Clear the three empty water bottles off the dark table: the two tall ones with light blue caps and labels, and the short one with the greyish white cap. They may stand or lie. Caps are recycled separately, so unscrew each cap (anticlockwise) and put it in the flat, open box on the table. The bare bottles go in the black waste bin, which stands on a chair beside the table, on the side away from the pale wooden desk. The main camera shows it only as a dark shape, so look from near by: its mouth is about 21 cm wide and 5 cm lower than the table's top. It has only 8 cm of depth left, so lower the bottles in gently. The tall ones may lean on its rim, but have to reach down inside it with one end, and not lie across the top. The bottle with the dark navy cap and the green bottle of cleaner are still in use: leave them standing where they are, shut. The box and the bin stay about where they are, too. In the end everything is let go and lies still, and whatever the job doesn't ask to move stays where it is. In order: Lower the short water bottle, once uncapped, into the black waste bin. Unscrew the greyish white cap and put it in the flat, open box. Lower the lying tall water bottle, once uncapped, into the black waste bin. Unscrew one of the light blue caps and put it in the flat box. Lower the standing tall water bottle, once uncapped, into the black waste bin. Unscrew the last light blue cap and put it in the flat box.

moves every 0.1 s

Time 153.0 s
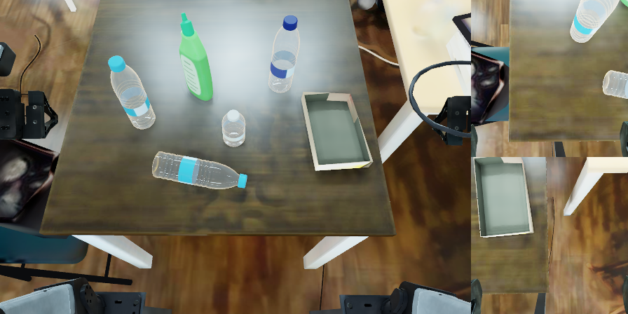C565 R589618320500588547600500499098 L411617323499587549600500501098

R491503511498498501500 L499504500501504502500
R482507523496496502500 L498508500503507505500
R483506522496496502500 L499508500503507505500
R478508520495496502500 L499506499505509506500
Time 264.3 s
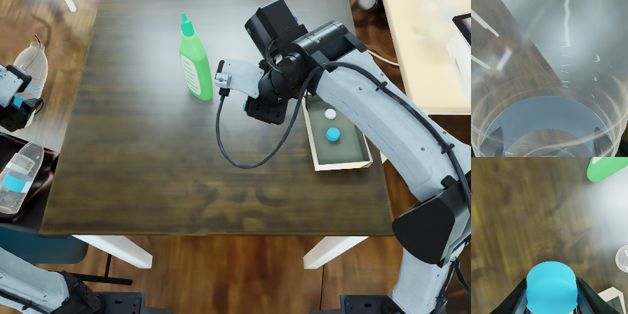C565 R505642345468591527524480595031 L378656366517555582580541456060

R530516503494515495490 L466516495487492497490
R535518503493517495490 L458518495486491497490
R527512503495514496490 L466516494489492498490
R528512504495514496490 L468520491488492497490
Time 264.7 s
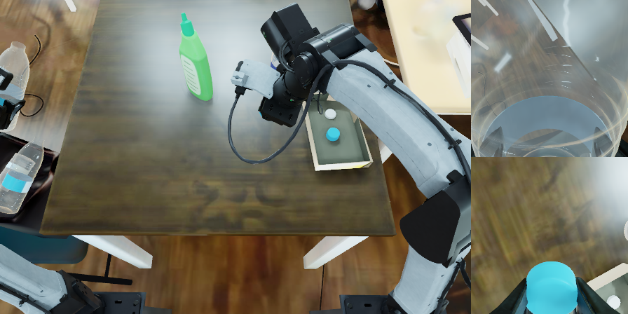C565 R513647345474593524535486593031 L366658365511562578584536459060

R529514504494515496490 L469523490487493496490
R535518503492517495490 L461525492486492496490
R529515502494514495490 L468522492488493497490
R531516502494515495490 L470525488487492496490
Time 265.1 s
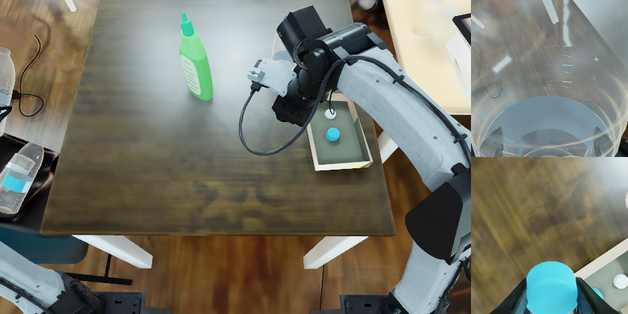C565 R521651347479595522546490588031 L356663364507569572588530463060

R532517501493515495490 L470526487486493495490
R535518501492517495490 L466528488486492494490
R541520502491519494490 L462532484484491494490
R544523501490521493490 L463535480482490493490
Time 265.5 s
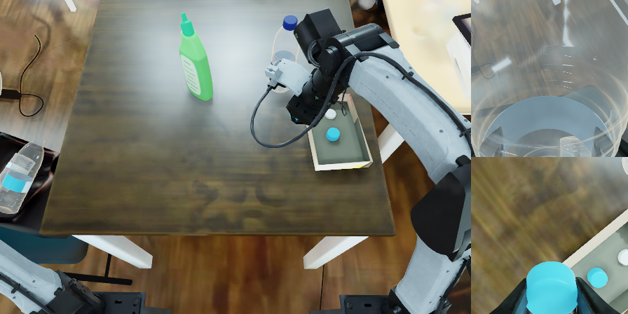C565 R531655348484597519559494581031 L345669362504575566592523467060

R536521498491518493490 L473529483484492493490
R537523497490519493490 L476528482484492493490
R539525497489521493490 L478529480484491492490
R533523497490517494490 L483525482486492493490
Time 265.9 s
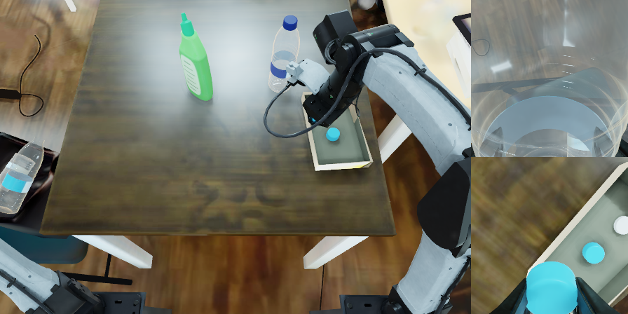C565 R541658349489598515572497570031 L335675359503582558594517472060

R535527497488518494490 L483532478486491493490
R536531495487519493490 L483538475485491492490
R531532494487517494490 L484535479487492493490
R533538493486518493490 L488541478489493494490
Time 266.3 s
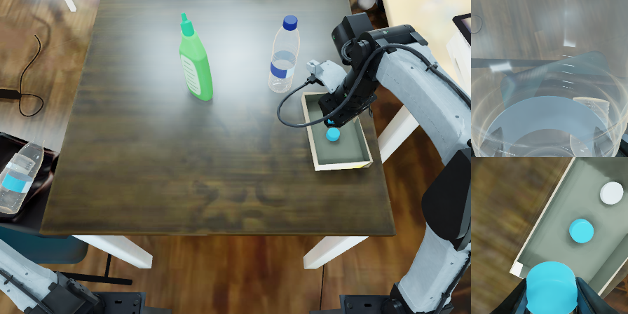C565 R551662349493599510582500557031 L329683354502587550597511477060

R533542493486518493490 L495545477491495495490
R527538493488515494490 L498537482493496496490
R521543494490511494490 L499542484495497496490
R514547496493508495490 L497546485496498497490
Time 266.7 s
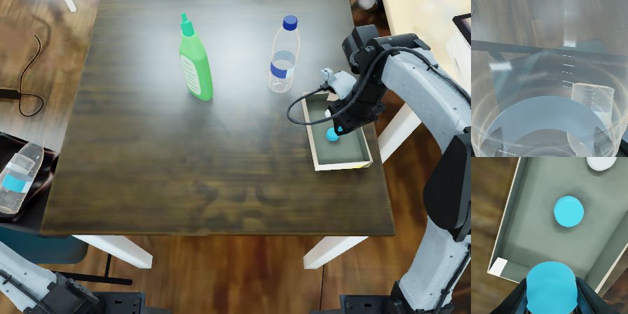C565 R558671347496600503589502546031 L328691350502588547597508479060

R509549497495505496490 L498550484496498497490
R507547499496504496490 L498549484497499497490
R505535502497502496490 L499537488497500498490
R504528503498502496490 L498531490
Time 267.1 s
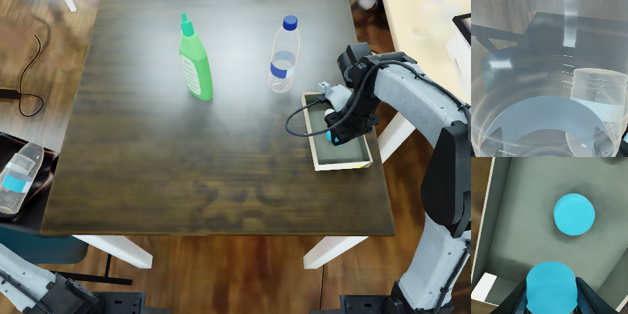C565 R558680347497600502590502544031 L328702347503589546598507481060

R504525502497502496490 L499527492
R505526498496502496490 L501528491498500498490
R506523497495502496490 L503530489497500497490
R506520495495502496490 L503528489497500496490
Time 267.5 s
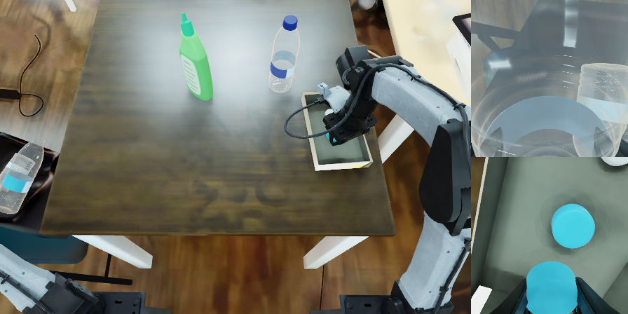C565 R558683348496600503590502544031 L326706346501588547598509481060

R506517495495502496490 L503525490497500497490
R506516495495502496490 L504523491497500496490
R506516494495502496490 L505523491497500496490
R506516494495502496490 L505524491497500496490
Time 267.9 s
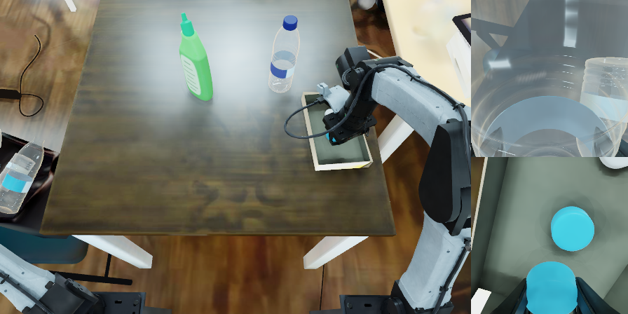C565 R558683348496600503590502544031 L326709345501588547598509481060

R506516494494502496490 L506523490497500496490
R506515494494502496490 L506521490497500496490
R506514495495502496490 L506518491497500496490
R505514495495501496490 L506516493497500496490
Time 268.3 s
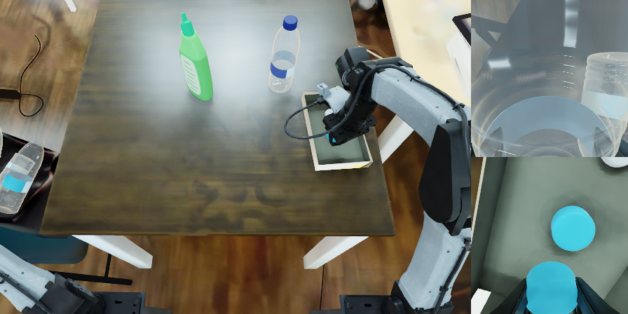C565 R558683348496600503590502544031 L326710345500588547598510481060

R505514494495501496490 L507516493496500495490
R505514495495502496490 L507516492496500495490
R506514495495502496490 L507516492496500495490
R506514495495502496490 L507515492496500495490
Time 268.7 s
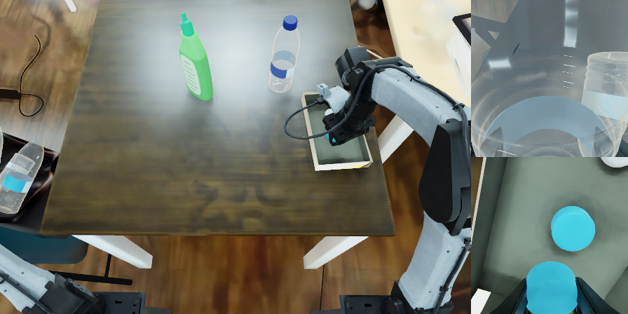C565 R558683348496600503590502544031 L326710345500588547598510481060

R506514495495502496490 L507515493496500495490
R506514494494502496490 L507514492496500495490
R506514494494501496490 L507514493496500495490
R505513495495501497490 L506514493497500496490
R504510495496501497490 L506514493497500496490
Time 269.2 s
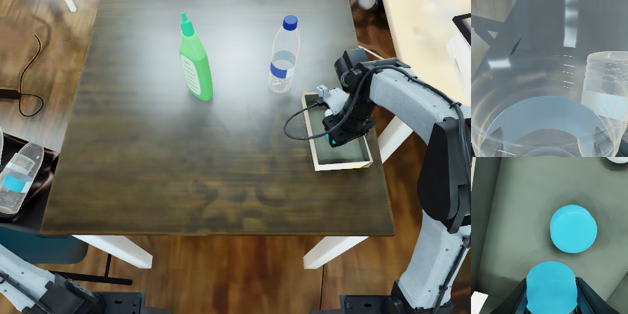C565 R559685348497600502590502543031 L326711345500588547598510481060

R504508496496501497490 L506514493497500496490
R504509495496501497490 L507514492496500495490
R504509496496501497490 L507514492496500495490
R504508496496501497490 L506513493497500496490
R504508496496501497490 L505511494497500496490
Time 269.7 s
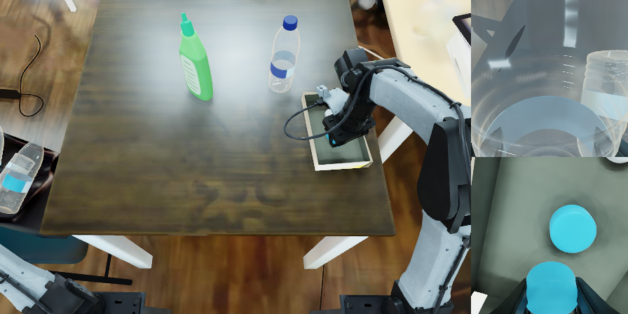C565 R559685348497600502590501543031 L326711345501588547598509481060

R504509496496501497490 L505511494497500496490
R504508496496501497490 L506511493497500496490
R504508495496501497490 L505511494497500496490
R504508495496501497490 L505511494497500496490
R504509495496501497490 L505511494497500496490
R504509496496501498490 L505511494497500496490
R504509495496501498490 L505511494497500496490
R504508495496501498490 L505511494497500496490
R503508495496501498490 L505510494497500497490
R503509495496501497490 L506510494498500497490
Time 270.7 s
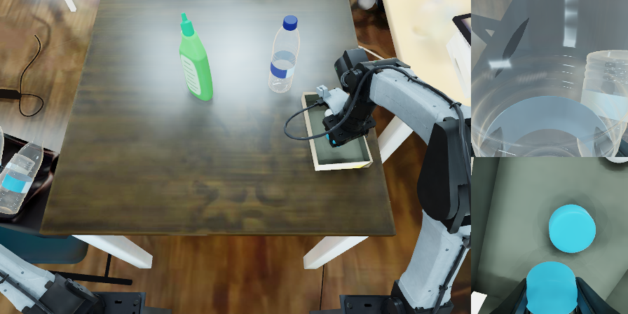C565 R559685348498600502590501543031 L326711345501589546598509480060

R503509495496501497490 L506509494498500497490
R503508495496501498490 L506510494498500497490
R505518495496501498490 L503505496498500497518
R504526496496501498490 L499500497498499497518
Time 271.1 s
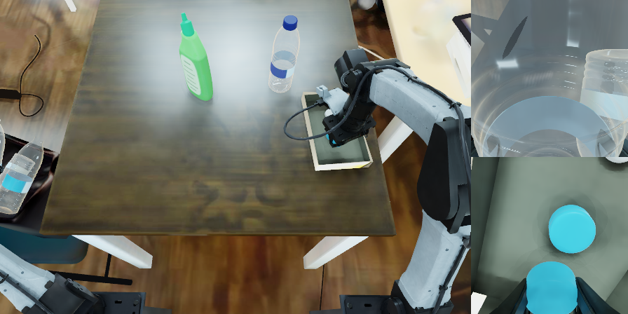C565 R559686348498600502590501543031 L326712344503589546598508480070

R503526495496501497490 L499499498498499497513
R503521496496501498490 L498498499
R503513498497501498518 L498489495
R504509498498501498518 L497480492
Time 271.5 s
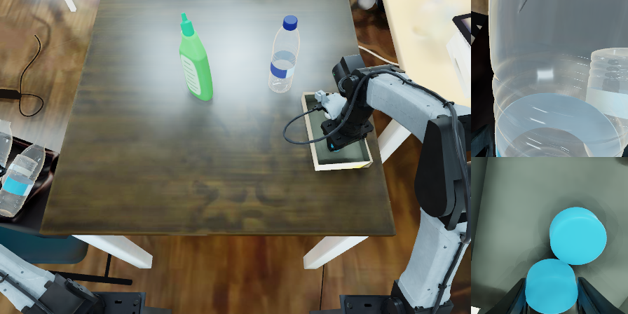C565 R559689347498600501590502543041 L326712343505590544598504480077

R503509497497501498513 L496467488500500501513
R503509496497501498500 L495453485501500502513
R503509496497501498500 L493450489502500504507
R503499496497501498500 L492440490503500505500
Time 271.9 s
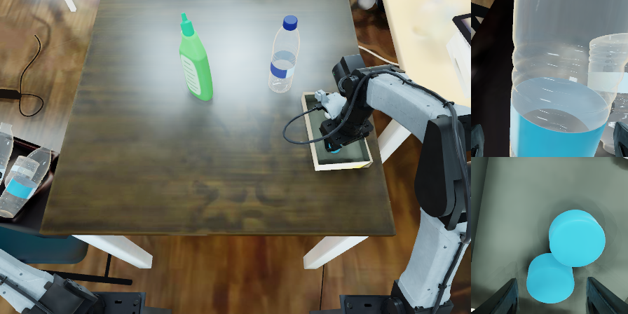C565 R559689348498600502590501543048 L325706339506590543598502481089

R503490495496501498500 L496438492502501504500
R503475495496501498522 L500444496501501503500
R503463497497501498522 L499448500502501503500
R503463496498501498512 L498455503502501504500
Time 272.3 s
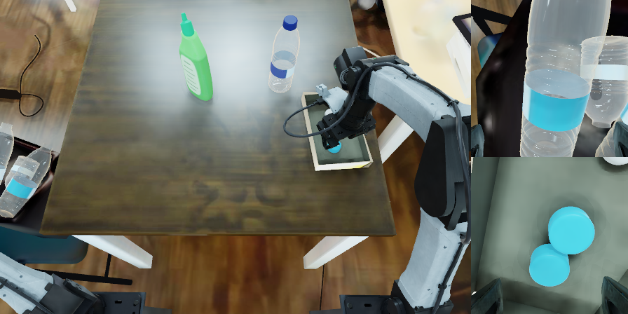C565 R559683349498600501590502543069 L325697337507590542598502481089

R503465493498501498500 L498463503502500504500
R504468492497501498500 L498469503503500504500
R504471493497501498500 L497471503503500504500
R503474494498501498500 L496471504503500505500
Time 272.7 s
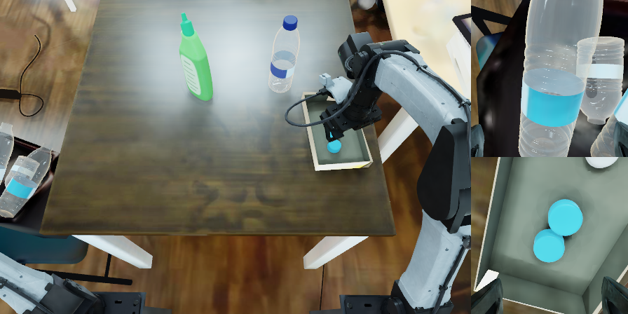C565 R559675349498600500590502543069 L326696336508591542598500480089

R503480493498501498500 L496471504503500505500
R503482493498501498500 L495471505504500506500
R504482495 L495471505504500506500
R503482496 L495471505504500506500
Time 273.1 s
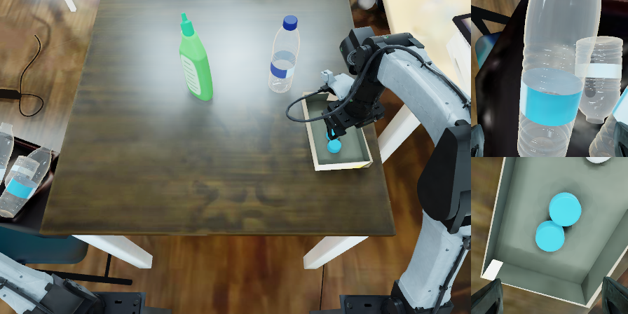C565 R559672348498600499590502543069 L326695336508591541598500480089

R503482496 L495472505504500505500
R503482496 L495473505504500505500
R503484496 L495473505504500505500
R503486496 L495473505504500505500
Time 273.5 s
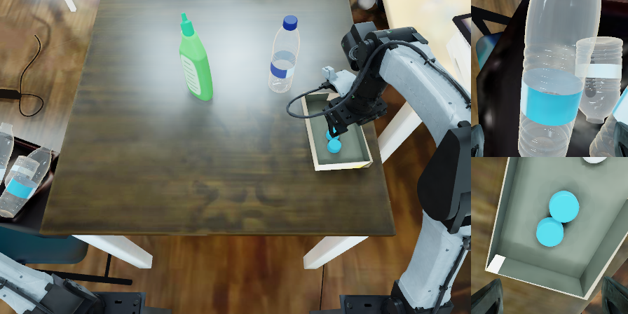C565 R559669348498600499590502543069 L326695336508591542598500480089

R503489496 L495473505504500505500
R503491497 L495473505504500505500
R503491498 L495475504503500505500
R503491499 L497482503502500504500
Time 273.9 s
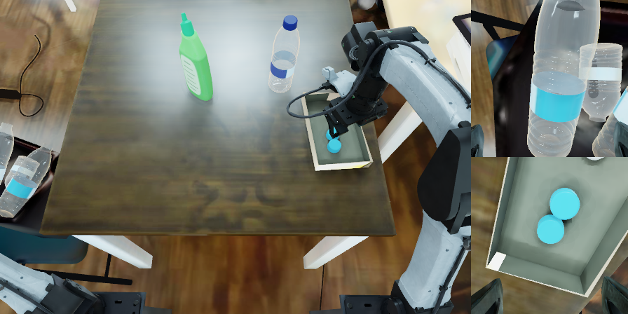C565 R559669347498600498590502543069 L325689337504590544598505481089

R503491498 L499492502
R503491498
R503491498
R503491498
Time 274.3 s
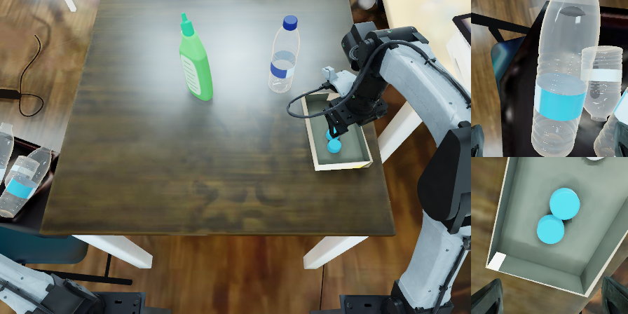C565 R559669347498600498590502543069 L325688337503589545598506481089

R503491498
R502491499
R502494499
R501498499
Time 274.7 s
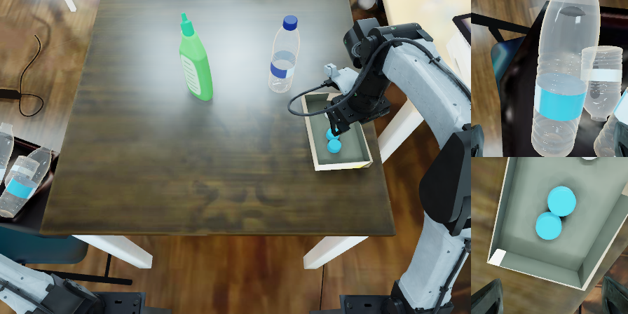C565 R559667347499600499591501542069 L325688337503589545598506481089

hold
hold
hold
hold
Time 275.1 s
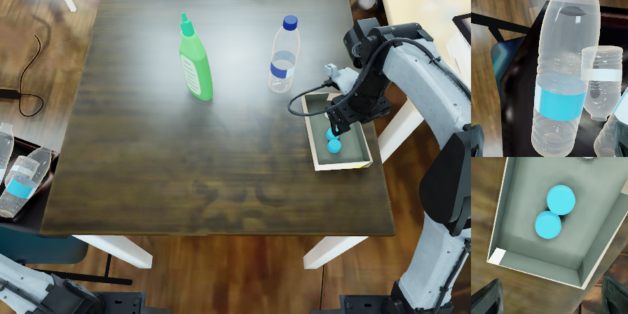C565 R560667347499600499591501542069 L325688337503590544598506481089

hold
hold
hold
hold
